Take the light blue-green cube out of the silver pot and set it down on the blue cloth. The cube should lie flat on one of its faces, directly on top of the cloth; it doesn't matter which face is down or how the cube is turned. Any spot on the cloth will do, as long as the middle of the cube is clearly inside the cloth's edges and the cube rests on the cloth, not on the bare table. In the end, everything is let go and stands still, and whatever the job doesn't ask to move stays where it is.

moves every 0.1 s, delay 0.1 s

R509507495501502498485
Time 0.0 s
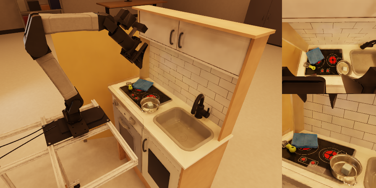C533 R492588448557573538554501416074

R517514489502503496485
R520526482502504497481
R518539476500504500492
R515544476498503502491
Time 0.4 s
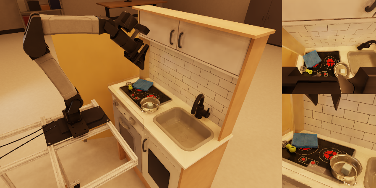C533 R498592443562570535548501412036

R510534484499500501508
R511535486499500502500
R511540484498500503500
R512548480497501504500
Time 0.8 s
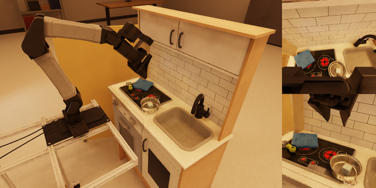C533 R502599437564569533545501411044

R508547483497500505500
R507549485497500506500
R507547487498500506500
R508547486498501506500
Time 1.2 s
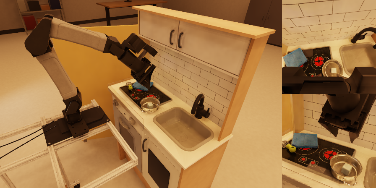C533 R506609432563572529541501409044

R504541489498500506500
R501537492498499506500
R500533495498499505500
R499534495498499506500
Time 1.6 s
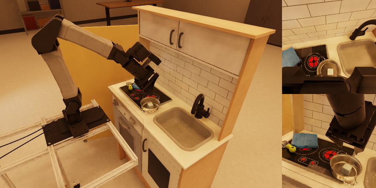C533 R508616429563573527539501408044

R497535494498500507500
R495533493498500507500
R493528494498499506500
R492527495498499506500
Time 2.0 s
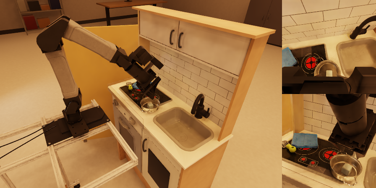C533 R510620428562574526538501407044

R492528495498499507500
R492531495498499507500
R491532495498499508500
R490529495498499508500
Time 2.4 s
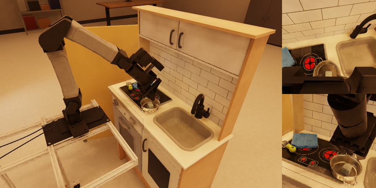C533 R510623428561575526537501407044

R490525496498499507500
R490522496498499506500
R490521496498499506500
R490521496498499506500
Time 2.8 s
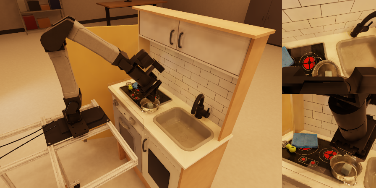C533 R510623428561575526537501407044

R490522496498499506500
R490519496498499506500
R493512497499499504500
R497504499
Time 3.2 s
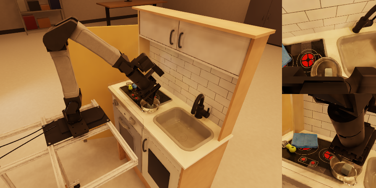C533 R508629427557579524538501407044

hold
hold
hold
R502503503
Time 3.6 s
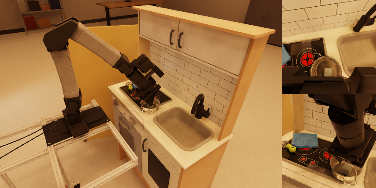C533 R508629427557579525538502408044

R505506505
R506507506
R508506506
R509503506
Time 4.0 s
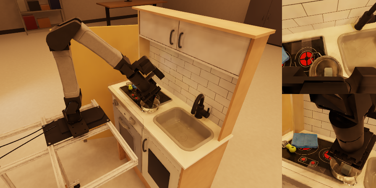C533 R508632427554580524538502408044

R511502507501501497500
R510501507501501497500
R509502506
R507502506
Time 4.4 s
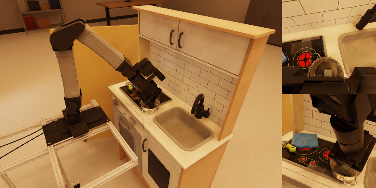C533 R509634428555580525538502408044

R506501505
R504501504
R503500504
R502500504
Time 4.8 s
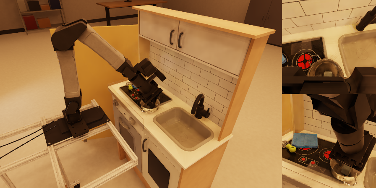C533 R510634428556579525539502408044

R502501504
R502501503
R501500502
hold
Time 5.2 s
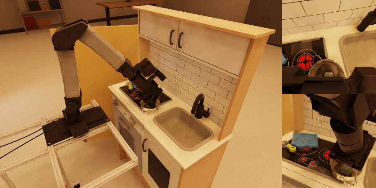C533 R510634429556579526539502408044

hold
hold
hold
hold
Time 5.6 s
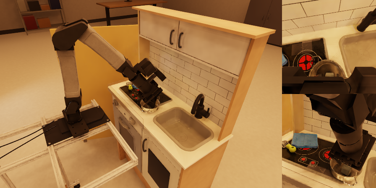C533 R511634429556579526538503408044

R500500499499500500495
R500500500499500500495
R500500500500500500489
R500500500500500500489
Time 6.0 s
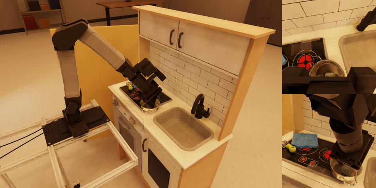C533 R511634429557579525538502407036

R500500500500500500495
R500500500500500500489
R500500500500500500489
R500500500500500500489
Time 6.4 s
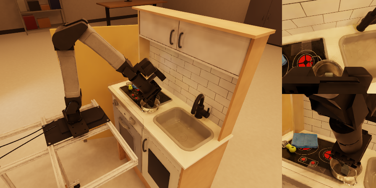C533 R511634429557579525538502407022

R500500500500500500489
R500500500500500500495
R500500500500500500495
R496488498500500502495
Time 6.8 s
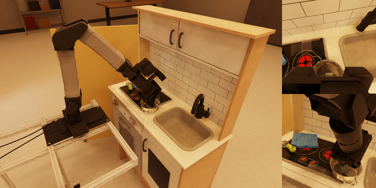C533 R511634429557579525538502407021

R492476497499500504505
R493462498499500503500
R496448500500500500500
R498448509501500497500
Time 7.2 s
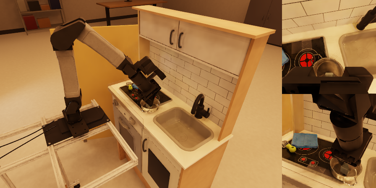C533 R510629429555580524538502407022

R494457517501500497500
R486475529
R481487535
R483490533
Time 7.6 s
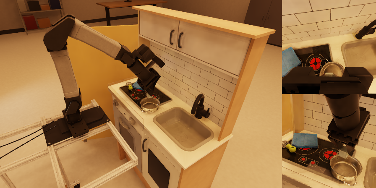C533 R508621438556578527541502409022

R488490534500503501500
R491490534500504500500
R494491534500504500500
R493497536500504501500
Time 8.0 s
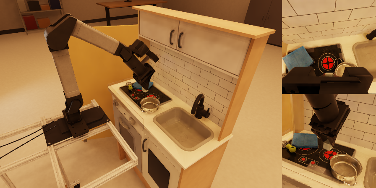C533 R503620451557578528542502409022

R494500536499505501500
R494501535499505501500
R496500537500505500500
R498500537501505499500
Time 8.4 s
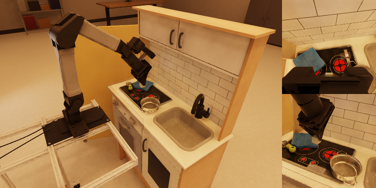C533 R500622464556578527541501409022

R500500535501504499500
R502501537502504499500
R505500536503503498500
R506499532503503497500
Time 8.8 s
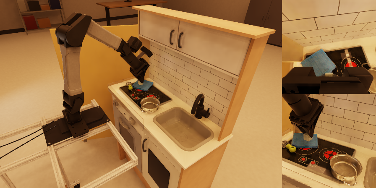C533 R498625475556579526540501408022

R506501526503503497500
R507502522503503497500
R508502520503502497500
R509498517503502497500
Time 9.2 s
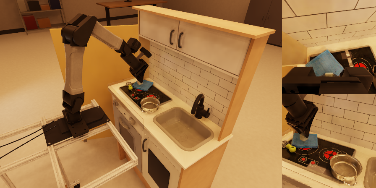C533 R497629480556579524539500408022

R508497513503501497500
R507496510502501498500
R506498508
R505501507
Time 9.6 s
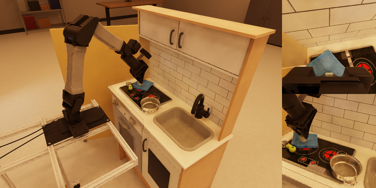C533 R497631481557579524538500408022

R505501507
R504501506501500499500
R502503504500500500500
R501503503
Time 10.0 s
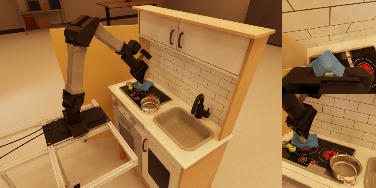C533 R498632481557579524538500408022

R501501503
R502500503
R502499503
R502499503
R502499503
R502499503
R502499503
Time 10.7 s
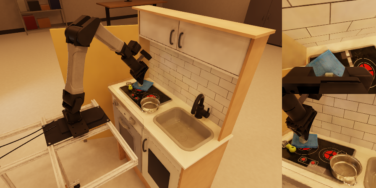C533 R497633481557579523538500408022

R502497503
R502497503
R502497503
R501498502
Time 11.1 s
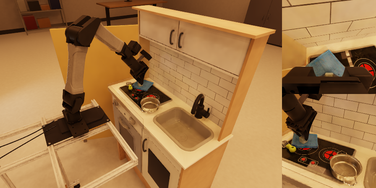C533 R498633482557579523538500408022

R501498502
R501498501
hold
hold
